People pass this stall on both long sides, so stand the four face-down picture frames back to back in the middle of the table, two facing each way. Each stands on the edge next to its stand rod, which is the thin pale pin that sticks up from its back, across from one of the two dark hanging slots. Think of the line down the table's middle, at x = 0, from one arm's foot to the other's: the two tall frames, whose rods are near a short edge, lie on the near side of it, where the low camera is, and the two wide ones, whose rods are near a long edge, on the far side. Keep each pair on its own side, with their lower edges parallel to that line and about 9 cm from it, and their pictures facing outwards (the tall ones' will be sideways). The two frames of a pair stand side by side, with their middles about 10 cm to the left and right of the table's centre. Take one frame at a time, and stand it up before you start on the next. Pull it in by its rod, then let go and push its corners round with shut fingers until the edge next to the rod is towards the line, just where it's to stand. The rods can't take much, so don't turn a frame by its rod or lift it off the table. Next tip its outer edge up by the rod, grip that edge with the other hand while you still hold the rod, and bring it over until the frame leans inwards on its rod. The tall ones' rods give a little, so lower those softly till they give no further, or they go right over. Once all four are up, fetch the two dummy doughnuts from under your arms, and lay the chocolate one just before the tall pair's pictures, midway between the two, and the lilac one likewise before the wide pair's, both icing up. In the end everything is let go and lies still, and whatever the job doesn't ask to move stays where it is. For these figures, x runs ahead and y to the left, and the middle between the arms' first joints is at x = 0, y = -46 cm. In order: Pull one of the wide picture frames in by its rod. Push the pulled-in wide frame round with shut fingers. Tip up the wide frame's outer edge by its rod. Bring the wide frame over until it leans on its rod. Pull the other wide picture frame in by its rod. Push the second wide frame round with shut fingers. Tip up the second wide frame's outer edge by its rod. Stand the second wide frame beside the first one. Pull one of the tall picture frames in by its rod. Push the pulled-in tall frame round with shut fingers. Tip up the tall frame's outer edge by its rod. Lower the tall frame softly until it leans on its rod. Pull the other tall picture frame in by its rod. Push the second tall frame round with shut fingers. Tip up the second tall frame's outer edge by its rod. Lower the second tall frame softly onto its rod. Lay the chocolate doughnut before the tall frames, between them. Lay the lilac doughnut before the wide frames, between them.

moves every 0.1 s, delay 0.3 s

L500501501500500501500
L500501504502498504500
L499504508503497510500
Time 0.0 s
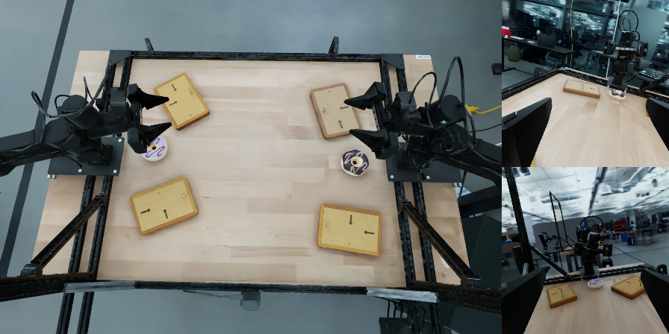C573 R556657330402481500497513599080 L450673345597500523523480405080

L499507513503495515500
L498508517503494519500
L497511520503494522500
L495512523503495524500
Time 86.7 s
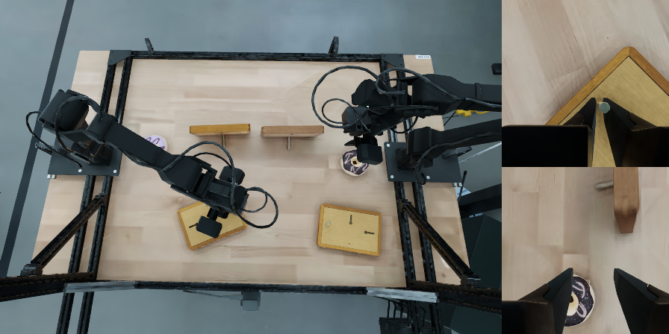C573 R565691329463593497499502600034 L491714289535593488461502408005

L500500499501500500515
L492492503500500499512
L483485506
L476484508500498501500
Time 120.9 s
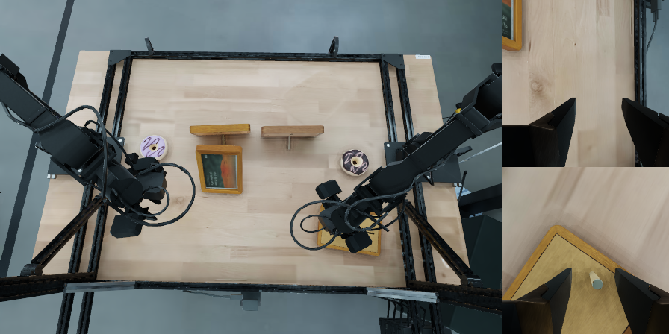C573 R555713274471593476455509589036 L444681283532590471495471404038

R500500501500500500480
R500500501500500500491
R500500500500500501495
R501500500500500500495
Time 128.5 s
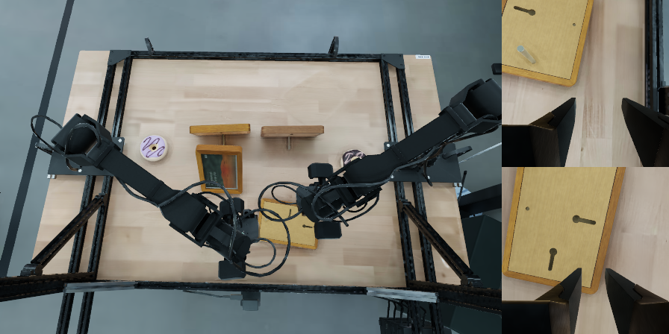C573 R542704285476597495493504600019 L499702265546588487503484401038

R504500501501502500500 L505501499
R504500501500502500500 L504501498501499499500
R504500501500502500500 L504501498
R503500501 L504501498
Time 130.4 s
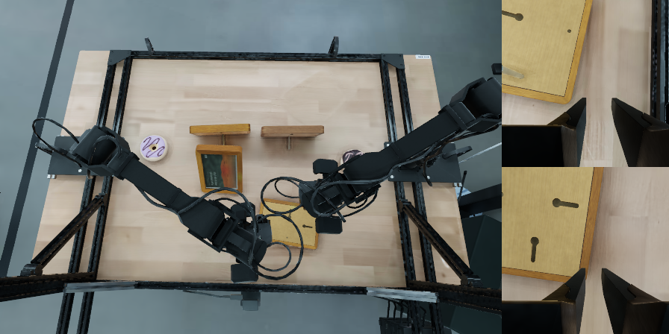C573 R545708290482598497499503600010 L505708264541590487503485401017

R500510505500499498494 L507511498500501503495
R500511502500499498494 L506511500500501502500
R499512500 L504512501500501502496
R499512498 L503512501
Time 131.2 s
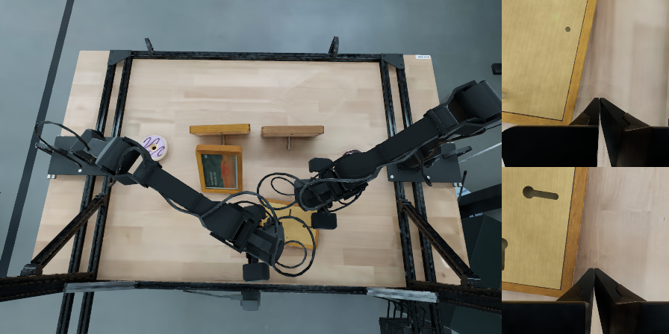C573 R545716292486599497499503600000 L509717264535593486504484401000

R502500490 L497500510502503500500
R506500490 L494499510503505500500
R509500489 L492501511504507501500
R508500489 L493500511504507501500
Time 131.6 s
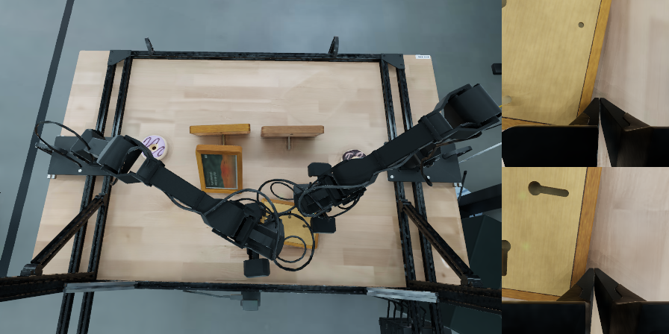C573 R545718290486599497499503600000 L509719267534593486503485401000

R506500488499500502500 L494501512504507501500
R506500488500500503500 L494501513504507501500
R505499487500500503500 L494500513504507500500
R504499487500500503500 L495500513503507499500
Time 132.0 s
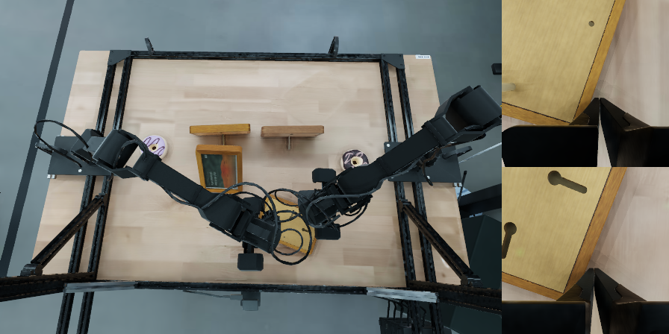C573 R548718285485599497499503600000 L506719271532594488493490401000

R503499487499500503500 L497500513503507498500
R503500487500500504500 L498500513503507498500
R502500486500500503500 L498501513503507498500
R501500486500500503500 L499500513502507498500
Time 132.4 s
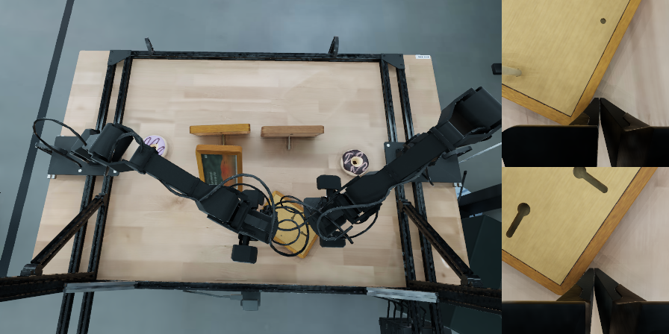C573 R549718281481598497499503600000 L505719276531594489483494402000

R499499486500500503500 L500500514502507499500
R498499486500500503500 L501499514503507499500
R498499486500500503500 L501500513503507498500
R498499486499500503500 L501500513503507498500
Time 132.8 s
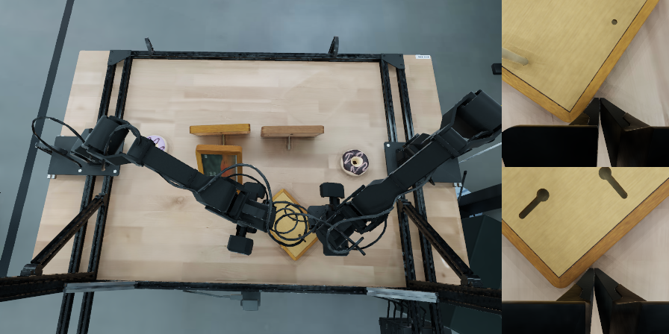C573 R550718275476597497498502600000 L505719282533594489474497404000

R496500487500500503500 L503500512503507498500
R496499487500500503500 L504500513503507498500
R494499487499501504500 L504500512502507498500
R494499487499500504500 L504499512502507499500
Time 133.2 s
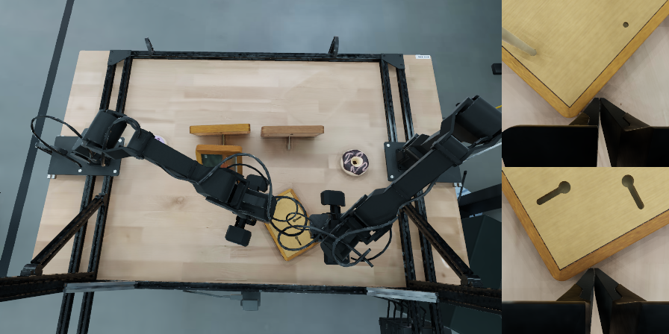C573 R549718270473596497498502600000 L505719287534594489465502406000

R492499487500500503500 L505499511503507499500
R492499487500500503500 L506500512503506498500
R492499488500500503500 L508500511503507498500
R492499489500500503500 L508500511503507499500
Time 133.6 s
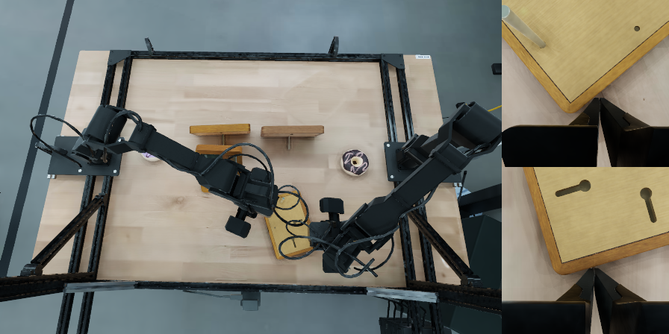C573 R547718265468595497498502600000 L508718292534593488456505410000

R494499493 L505499507501504499500
R498499498 L502499501
R501495500 L498495500
R503489499 L498489500
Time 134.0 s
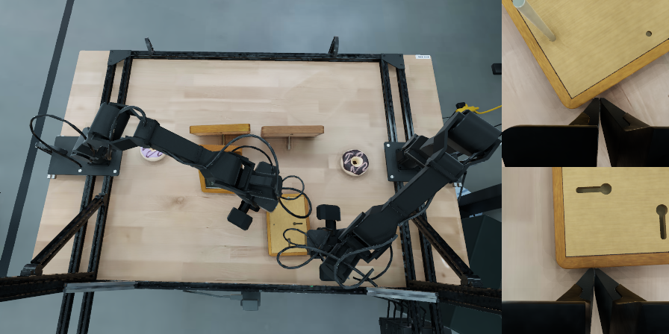C573 R544718261465594498498502600000 L510718296535593489449509415000

R503486500 L498486500
R504485500 L498486500
R501488504500500500514 L498487498501500499514
R499492508500500499507 L497487498502500499505
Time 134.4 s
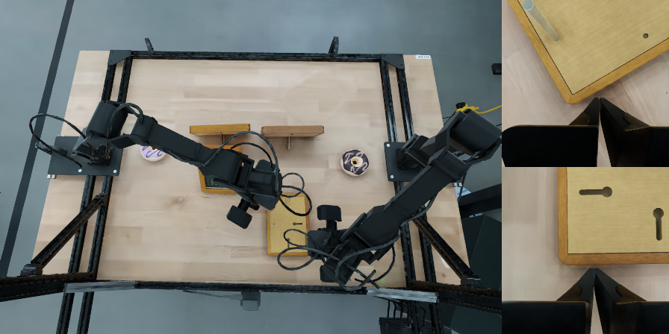C573 R544714261465594498498502600000 L510715296535593488449509414000

R496496512500500499506 L499487495503499497500
R495499513 L500488494504498496500
R495501513 L501490492505497495508
R494500512500500499500 L502491489505497494508
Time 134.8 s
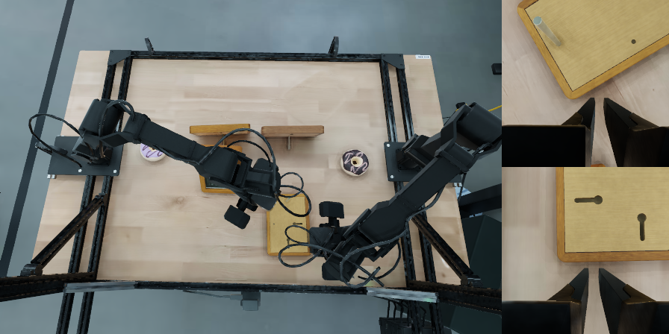C573 R544711264465594498499502600006 L509710296537592490449511414001

R495500513500500498507 L503492490506496493509
R495500513500500498507 L503492490506496494505
R495500513500499498509 L502493490506496494507
R495500513500499499505 L502492489506497494500
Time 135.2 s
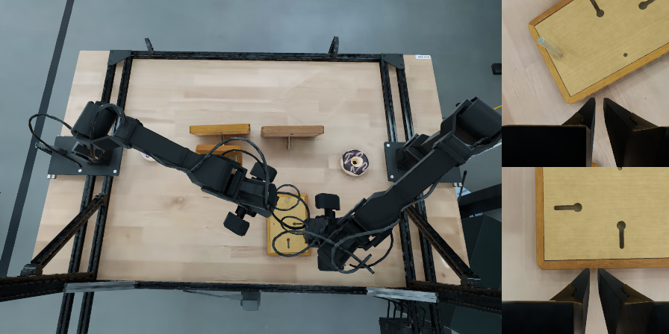C573 R542711269467594498499502600008 L510707292544590499454521414008

R495500514500500499507 L502492490506496494507
R495501513500500499505 L503492489506496494505
R495500512500500498507 L503492490506496493507
R495500513500500498505 L503492489506496493500
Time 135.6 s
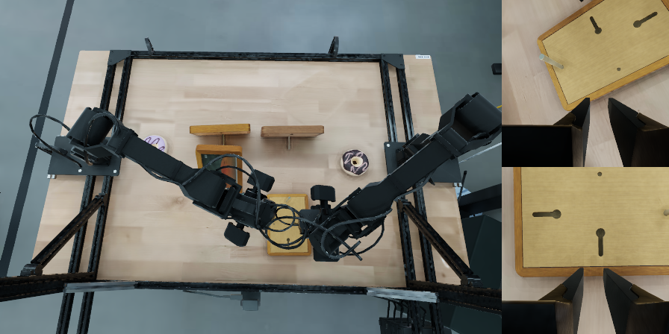C573 R540711275469595498499502600017 L510703288552585508461532414017

R495500513500500499506 L503493490506496494507
R494500513 L502493490506496494505
R494501512500499499507 L503492489506497494507
R495501513500499498505 L503492489506496494500
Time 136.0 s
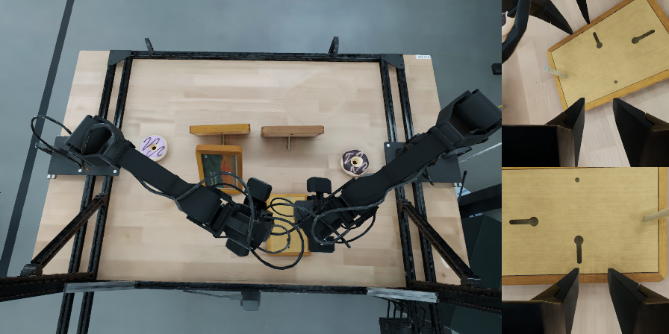C573 R538711280471596498499502600025 L511700283559579518469543415025

R495500513500500498507 L503492490506496494506
R495500513500500498505 L502492490505496494500
R497500507 L501495494503498496500
R496500506500500500505 L501496494503498496505
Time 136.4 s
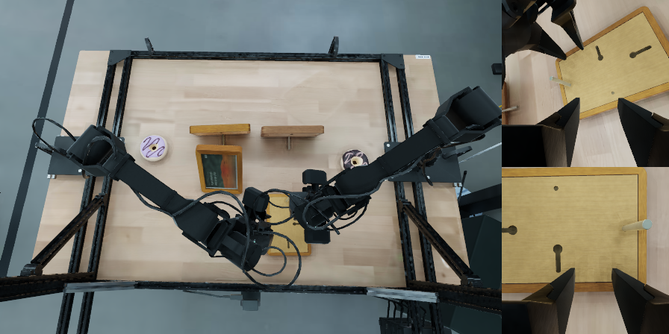C573 R536711285473596497499503600032 L512697279564572528477552418033

R497500508 L502496494504498496505
R497501508500500499500 L502495493504498496500
R497501507 L502495494504498497505
R495500505 L501495494504498497500
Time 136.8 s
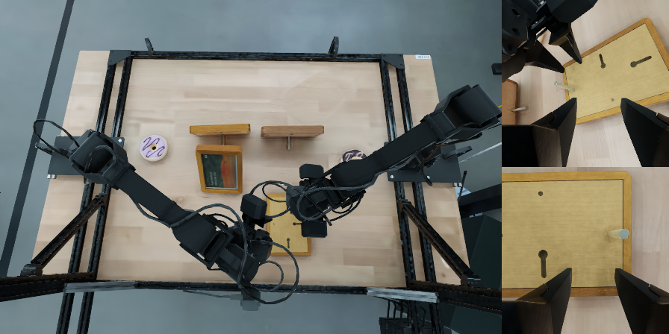C573 R534711288474596497500503600038 L513695277567566534483558420039

R494499505500499499500 L501495494503498496500
R495500505 L501496494502498497500
R496501503 L501497496503498497500
R495501501 L501497496503499498500
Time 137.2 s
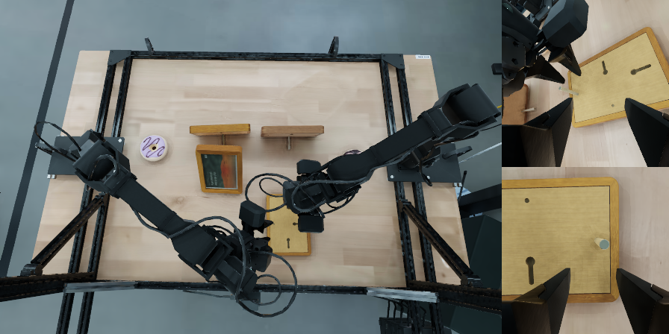C573 R533711291475597497499503600038 L513693274569561538488563423043

R495500500 L501497497502499498500
R495500500 L501497496502499498500
R496500500 L501497496502498497500
R495500500 L501497497502499498500
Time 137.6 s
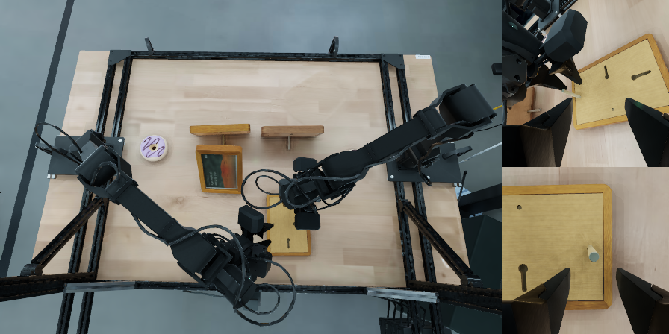C573 R531712292476597497499503600038 L513692272570558542491565425043

R495500500 L501497497502499498508
R495500500 L501497497502499498508
R495500500 L501498497502499498505
R495501500 L501498497502499498500
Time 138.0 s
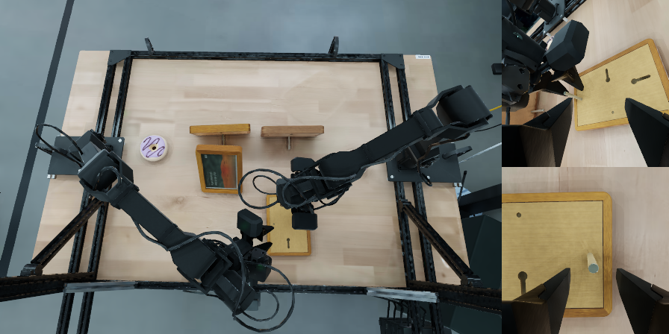C573 R529712292475597497499503600038 L514691271571554544495568426046

R496501500 L501497496502498498500
R496501499 L500498496
R497500499 L500498497501499499500
hold
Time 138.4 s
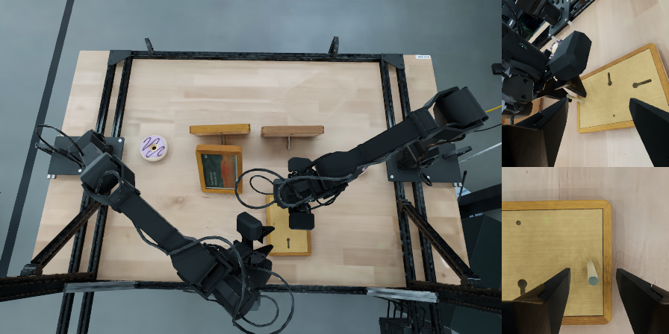C573 R528712292476597497499503600038 L514690270572551547498570428051

hold
hold
hold
R498501499501499500490
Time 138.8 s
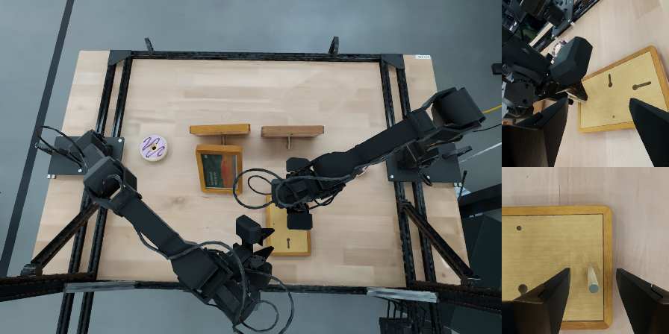C573 R527712292476597497499503600038 L514690269572550548499570429051

R497501498501497500490
R497500499500498500465
R499499500500499500470
R500500500500500500483
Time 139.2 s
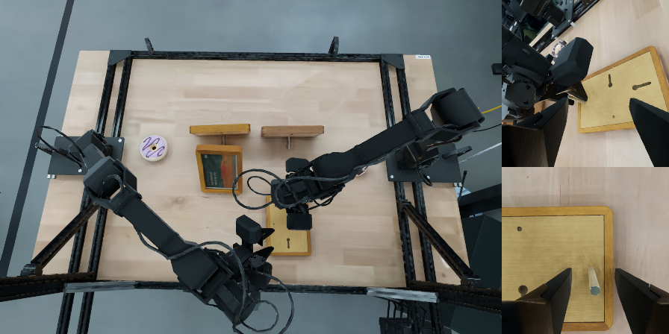C573 R526713292476597497497502600030 L514690269572550548499570429051

R500500500500501500495
R500500500500500500495
R500500500500500500495
R500500500494500500495
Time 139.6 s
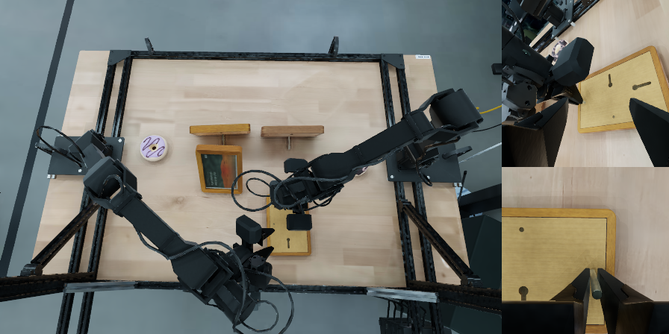C573 R526713292476597497496502600006 L514690269572550548499570429051

R500499500488500500495
R500499503483500500495
R500498504483499500495
R500499503489499500495
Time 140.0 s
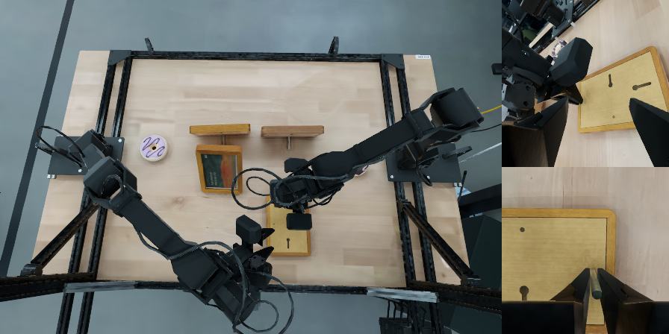C573 R526712292476596490497510599006 L514690269572550548499570429051

R501500503490499500495
R501499504489500500495
R500500505488500499495
R500500504489500500495
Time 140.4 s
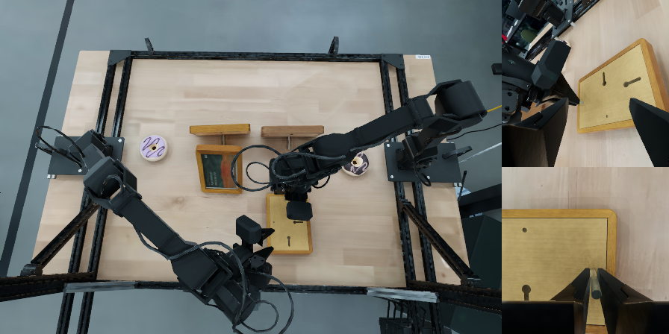C573 R526711293475593472496528596006 L514690269572550548499570429051

R500500504489500500495
R501500503489499500495
R500500503492500500495
R500500503492500499494
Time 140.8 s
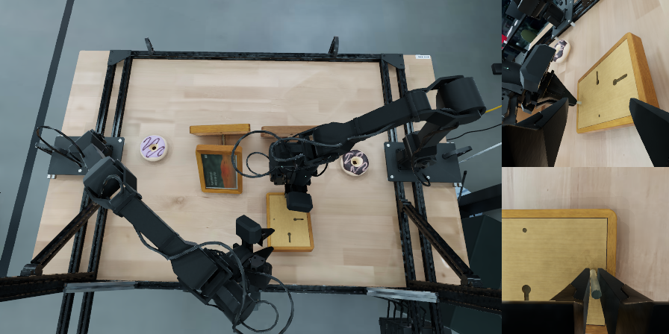C573 R526710294475587457497544590006 L514690269572550548499570429051

R500499504491500499495
R500500504489500500495
R500500503492500500494
R500500503492499500495
